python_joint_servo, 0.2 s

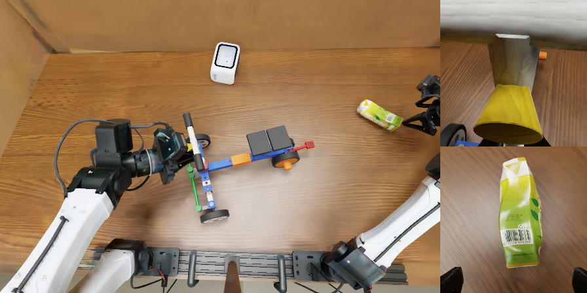R joints -43 145 138 -86 -31 -93, 411 -518 112, 33 37 -87, 76 -65 1, 81. L joints -2 62 35 -21 55 42, 248 100 200, 34 -84 -42, -92 -38 0, 14. Camera 42 6 748, 38 5 -92, 2 -100 -5
right.servo_j([-0.753, 2.529, 2.400, -1.495, -0.533, -1.620])
right.gripper.move(0.081)
left.servo_j([-0.041, 1.083, 0.612, -0.373, 0.955, 0.734])
left.gripper.move(0.014)

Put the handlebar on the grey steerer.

right.servo_j([-0.727, 2.566, 2.371, -1.446, -0.535, -1.617])
right.gripper.move(0.079)
left.gripper.move(0.000)
